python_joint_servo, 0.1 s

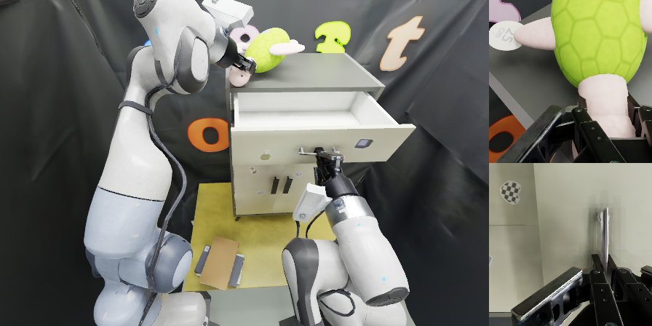R joints -17 -89 30 -156 44 161 79, 318 -173 943, 100 1 2, -2 0 100, 9. L joints 4 2 -26 -56 -16 112 -156, 575 21 1083, 64 -54 -55, -69 -72 -10, 41. Camera -55 67 1309, 68 -4 -73, -6 -100 1
right.servo_j([-0.291, -1.550, 0.520, -2.715, 0.772, 2.813, 1.370])
right.gripper.move(0.009)
left.servo_j([0.072, 0.033, -0.447, -0.981, -0.274, 1.949, -2.717])
left.gripper.move(0.041)

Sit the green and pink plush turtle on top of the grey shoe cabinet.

right.servo_j([-0.295, -1.556, 0.518, -2.715, 0.768, 2.812, 1.370])
right.gripper.move(0.000)
left.servo_j([0.046, 0.097, -0.462, -0.883, -0.206, 1.907, -2.752])
left.gripper.move(0.002)
